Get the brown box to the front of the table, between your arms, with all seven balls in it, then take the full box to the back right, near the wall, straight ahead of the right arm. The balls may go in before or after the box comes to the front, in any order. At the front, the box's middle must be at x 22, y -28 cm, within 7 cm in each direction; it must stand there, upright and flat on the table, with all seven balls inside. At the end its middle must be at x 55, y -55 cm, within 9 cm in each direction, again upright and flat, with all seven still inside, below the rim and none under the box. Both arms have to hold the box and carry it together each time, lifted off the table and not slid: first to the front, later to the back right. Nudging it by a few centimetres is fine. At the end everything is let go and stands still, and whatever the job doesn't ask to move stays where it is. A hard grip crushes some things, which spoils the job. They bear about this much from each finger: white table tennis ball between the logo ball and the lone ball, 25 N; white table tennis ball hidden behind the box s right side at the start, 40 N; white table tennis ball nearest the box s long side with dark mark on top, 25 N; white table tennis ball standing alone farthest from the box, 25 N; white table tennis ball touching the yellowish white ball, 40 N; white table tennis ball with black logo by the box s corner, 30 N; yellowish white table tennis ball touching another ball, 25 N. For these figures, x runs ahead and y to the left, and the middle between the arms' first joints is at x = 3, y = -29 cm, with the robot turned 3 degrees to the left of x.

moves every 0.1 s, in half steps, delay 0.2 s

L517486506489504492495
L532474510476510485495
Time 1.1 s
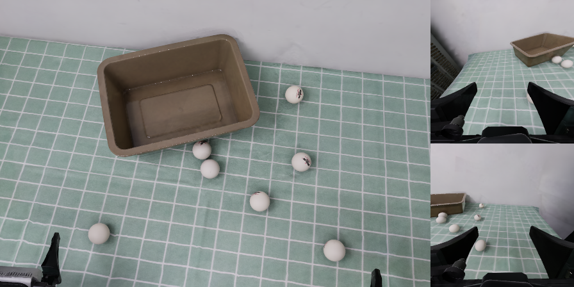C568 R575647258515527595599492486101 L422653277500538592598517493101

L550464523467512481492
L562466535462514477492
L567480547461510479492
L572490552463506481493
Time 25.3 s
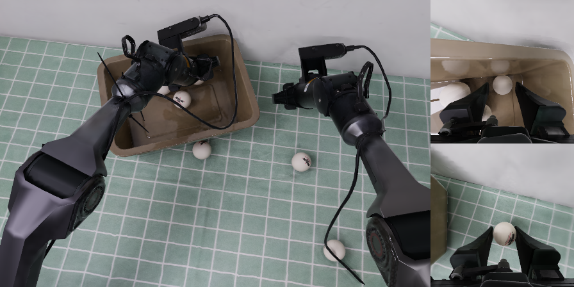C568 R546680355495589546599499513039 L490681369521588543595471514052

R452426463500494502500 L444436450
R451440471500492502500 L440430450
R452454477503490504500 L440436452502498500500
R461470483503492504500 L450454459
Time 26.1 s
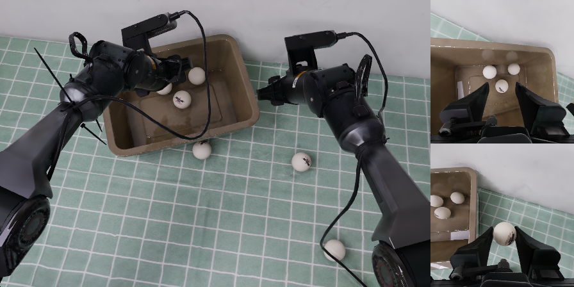C568 R534665350490587549598500519039 L476664356519588543595472515052

R432462504511486508500 L429476456505492507508
R432464508513486508500 L427480456505492507505
R432470508513486508500 L425486454505494507500
R432480508511486508500 L423492455507494507500
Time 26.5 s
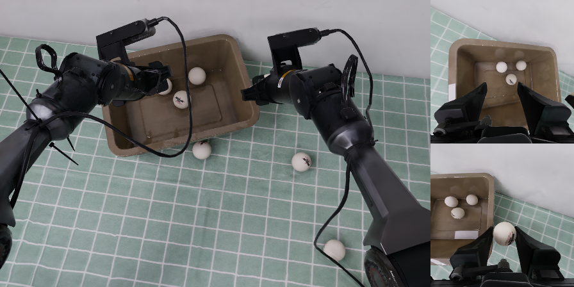C568 R525661350484585551597503525039 L466658349515587546595475517061

R433488510509486509500 L423496455507494507500
R433492510507488509500 L425500454505494509500
R433494512507488509500 L425500454505494509500
R433494512507488507500 L425502456505494509500
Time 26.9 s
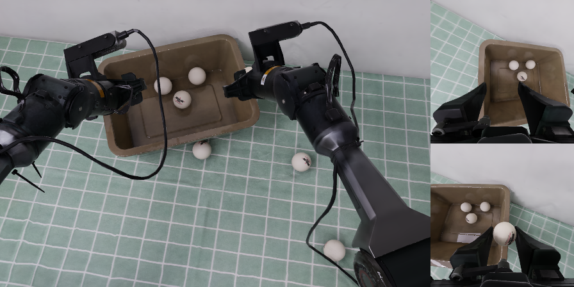C568 R515658352478580555595505532039 L454656342510586550595477520062

R451496507507490505500 L447504469505496505500
R456496504505490505500 L452506475503498506500
R460496506505492505500 L456506474503498506500
R460496506505492505500 L454506472503498506500
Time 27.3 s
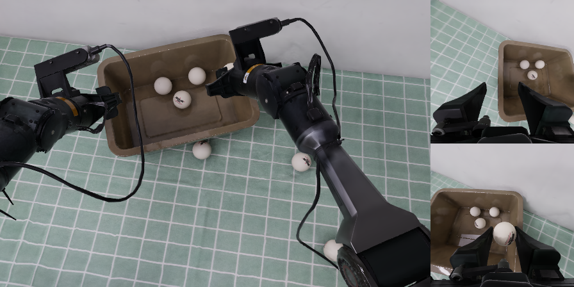C568 R507658354472578556593506537039 L444655336506584554596480522062

R468496503505494503500 L465508479
R470496502503494504500 L467510485
R472496502503494504500 L472512486500498502500
R474496502503494504500 L474514488
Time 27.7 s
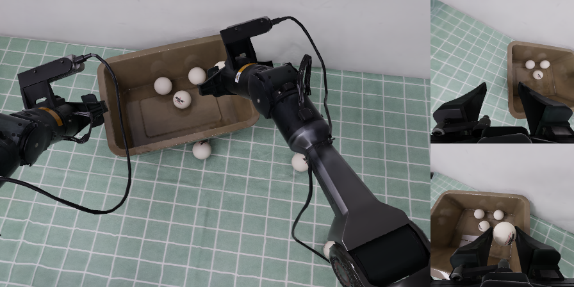C568 R503658355470576557592507540039 L438654333503583556596481522062

R476498500503494504500 L480514487
R476498500503494504500 L480514489
R476496500503494504500 L480512489498496500500
R476496501503494504500 L480512489
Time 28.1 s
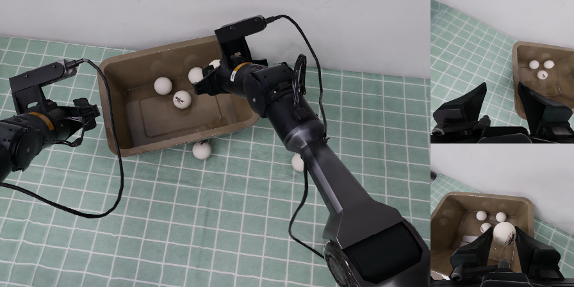C568 R500658356468575558591507541039 L435655332502582557596483521062

R480496499 L486512490
R484496498 L491510491
R488496498 L495508493
R490496497 L495508493
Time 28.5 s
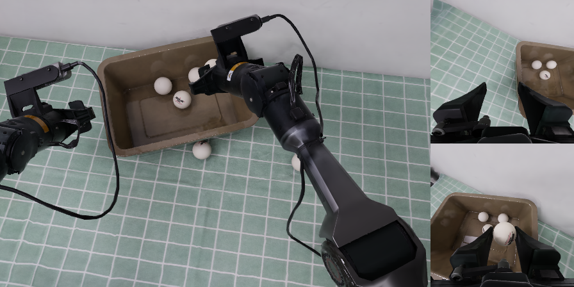C568 R498658357466574558590507543039 L433656331502582557596483522062

R489496496 L495508493
R489496496 L495508493
R492496497 L495506495
R493498497 L497504496
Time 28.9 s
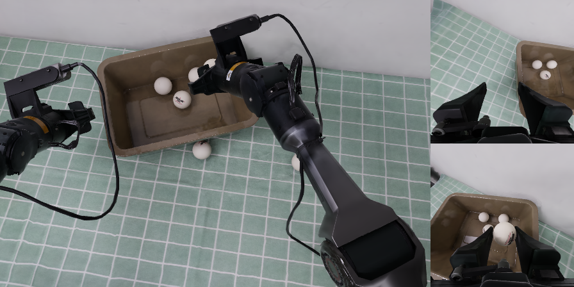C568 R498658357466574558590508543039 L432656331502583556596483523062

R498498498
hold
hold
hold
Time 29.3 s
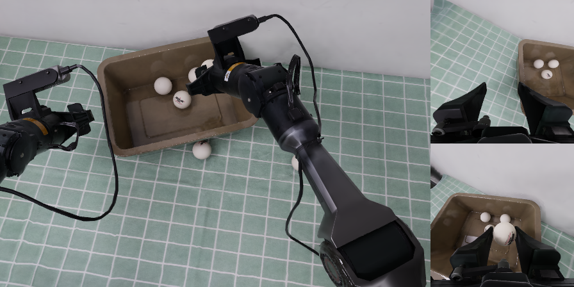C568 R497658356465574558589508544039 L432657330501583556596483523062

R479508495
R454518489
R435530483
R429538482
R433544483
R437546487
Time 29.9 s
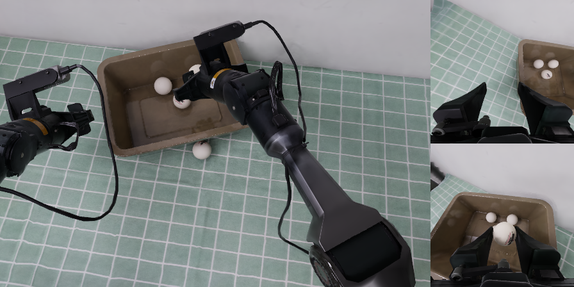C568 R489660354464574557589509545039 L432657330501583556596483523062

R442548490
R444552490
R448556491
R452562493
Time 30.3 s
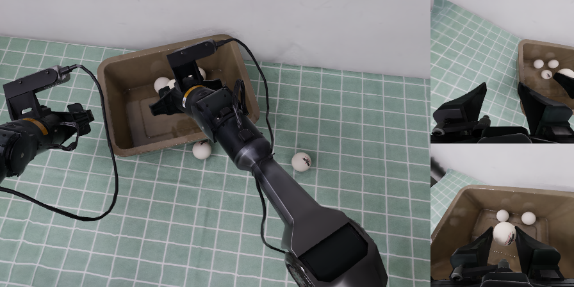C568 R478668351464574557589509545039 L432657330501583556596483523062

R463556495
R471550496
R486530500504502499514
R495514505504502499507
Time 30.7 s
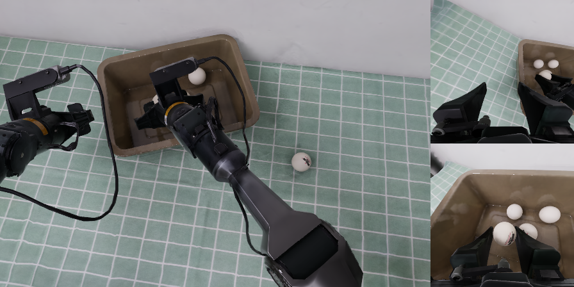C568 R470678348465574557589509544039 L432657330501583556596483523062

R501504506504502499508 L504498501
R505502505 L508498503
R512486496 L512498502
R516470488 L515498504
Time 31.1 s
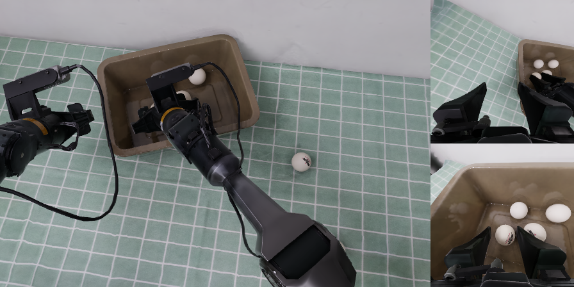C568 R468680348464573558589508544050 L432657330501583556596483524062

R528446482 L515498506
R536422481 L515496506
R534420483 L513496506
R547426487500504502500 L513498506
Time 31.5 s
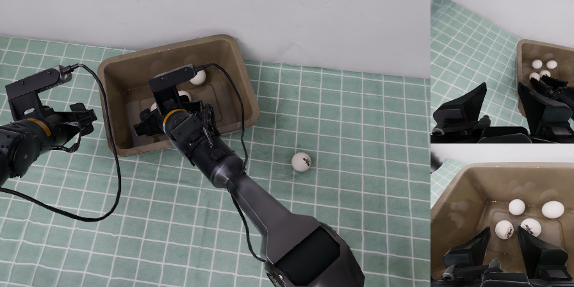C568 R470677345465574557589508544051 L433657330502583556595481525062

R562434493494508503500 L515500506
R566444494492508501500 L515502506
R572456498490510499507 L517504508
R579464499488510500508 L519508507
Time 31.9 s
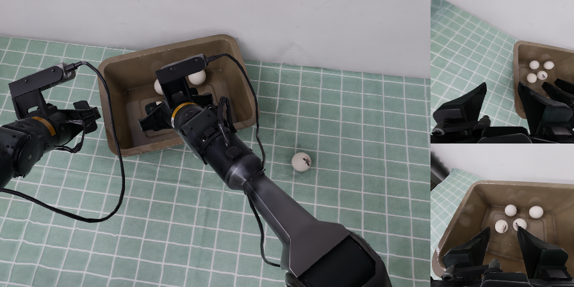C568 R476665343465573558590509543051 L435656331502582557595481524062

R585476504486510500509 L521508507497502505500
R590482509486512500505 L521508505497502505500
R591490511486512500500 L521510505497502505500
R591494513486510500500 L519510507495502505500
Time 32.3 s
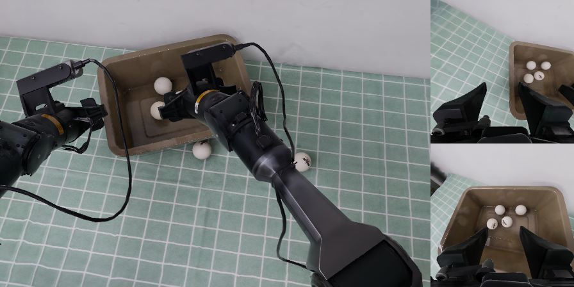C568 R487659344467576556592513538062 L439655332502581558595480524062

R589498513486510500500 L518512510495500505500
R587500514486510500500 L516514510495500505500
R562498507488506500500 L511512506
R554496508490506501500 L509512505497502505500
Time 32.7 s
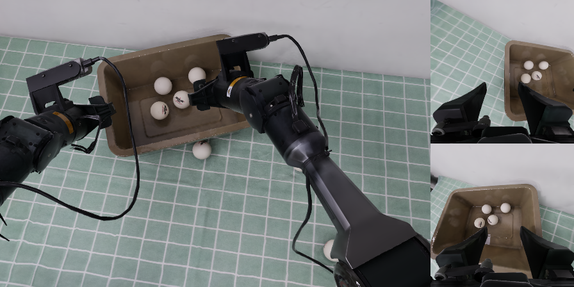C568 R501658348469579553594516531063 L442656333502582558595481523062

R548494509492506501500 L507512505
R546496509492506501500 L509512505
R540500508494504499500 L509510507
R533506507494504499500 L509508507
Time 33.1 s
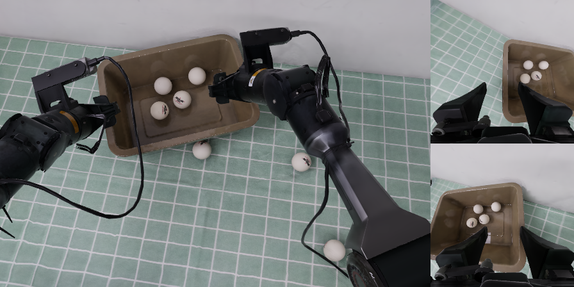C568 R509658350470581551595518527063 L443657334502582557595481524062

R527512506494502499500 L507508507
R523516507492502499500 L507508507
R523518507492502499500 L507508507
R523516505492502499500 L507508507
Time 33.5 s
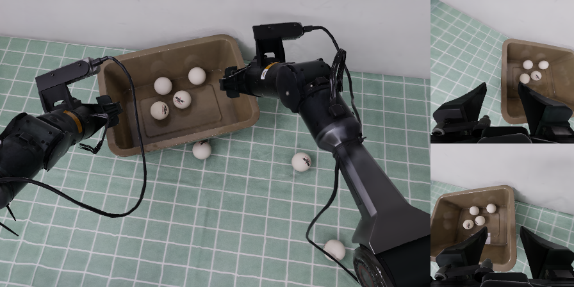C568 R514657351471581551595519525063 L444657334502582557595481524062

R523516505494502499500 L507508505
R521516505494502499500 L507506505
R517514504 L505506505
R512512500 L505506505
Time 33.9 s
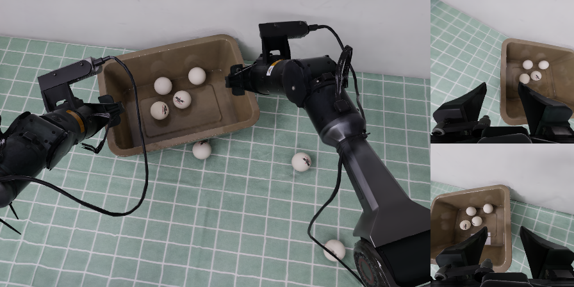C568 R516658353471582550595519523063 L445658335502582557595481524062

R510508497 L503506506
R508508497 L503506506
R508508497 L502504502
R508508497
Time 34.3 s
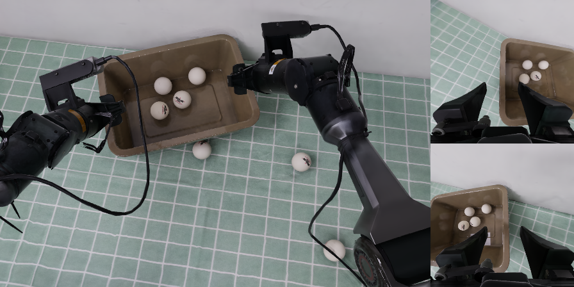C568 R517659353471582549595519523063 L445658335502582557596482523062

R508508497
R504506499
hold
hold
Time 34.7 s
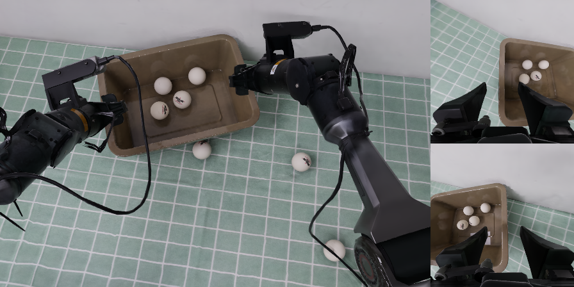C568 R518660353472583548595519523063 L445658335501582557596483523062

hold
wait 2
R495518509 L500520512
R490538518 L501540524
R486554526 L501554536
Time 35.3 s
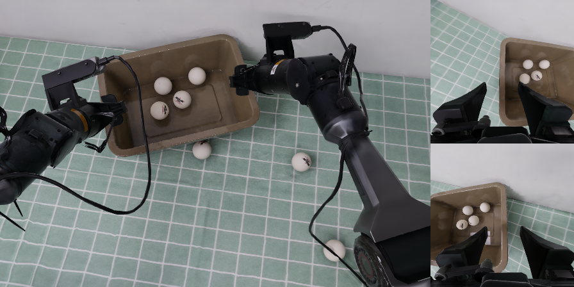C568 R518660353472583548595519523063 L445659335501583556596483523062

R480558531 L504556544
R480544531504502501491 L506544542504500497492
R482532527505502503491 L504532538504500497492
R484514518505500503471 L502516526504500497471
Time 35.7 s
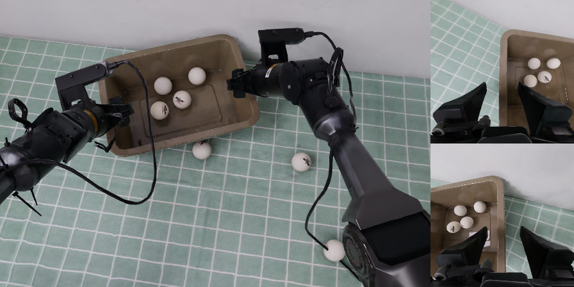C568 R517669357473584546596519522061 L446668339500584554596485523061

R490504512504500501475 L500506516504500497475
R491494507504500501467 L499498510504500497466
R493492505504500501478 L499492508504500497478
R495492505504500501489 L499490508504500497490
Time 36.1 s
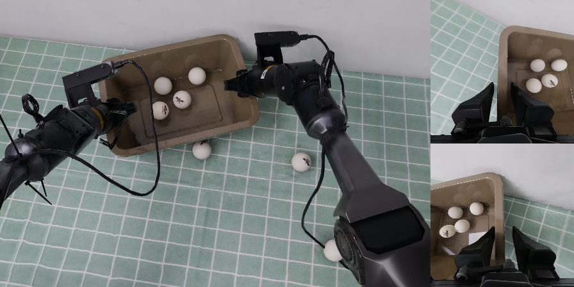C568 R516673359472584546596520522026 L446672342500584554596485523026

R499492504504500499495 L497492505504500497495
R499482504504500499495 L497482505504500497495
R499472504504502499495 L497470507504500497495
R500444502504502499505 L496444503504500499504
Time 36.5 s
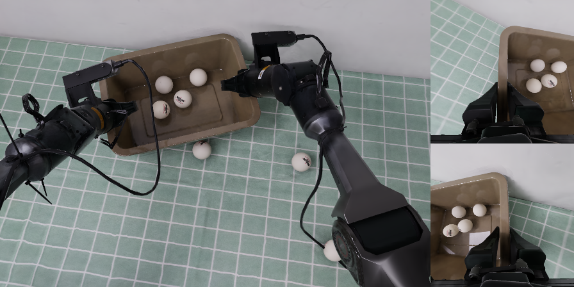C568 R515673359471584546595520522015 L446672342500584555596485523015

R500420498 L498418498
R504406485 L502406486
R510400474 L506402475
R509426478 L507430479
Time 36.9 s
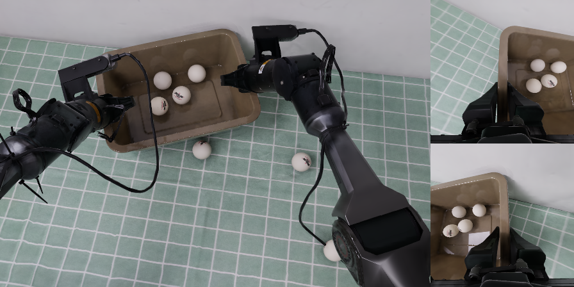C568 R514667358471584546595521522015 L446666342500584554596485523015

R506456487 L502458488
R505478493 L501480494
R503486495 L501486496
R504486497 L500486498
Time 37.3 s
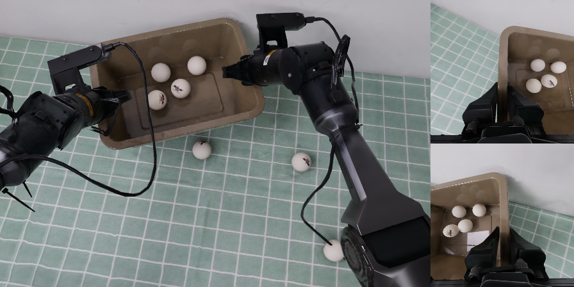C568 R515658356471583547595521522015 L447657340500583555596485523015

R502484500 L500486498
R502488500 L500488498
R502492502 L500492498
L500496500
